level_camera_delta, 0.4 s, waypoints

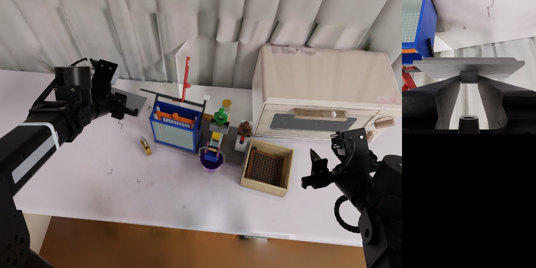R 264 571 273, -18 50 85, -98 0 -21, 48. L -210 625 448, 20 70 68, -95 -4 32, 24. Camera 822, 0 87 48, 100 0 0

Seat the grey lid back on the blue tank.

R501500499500500500501 L590490490502499503476
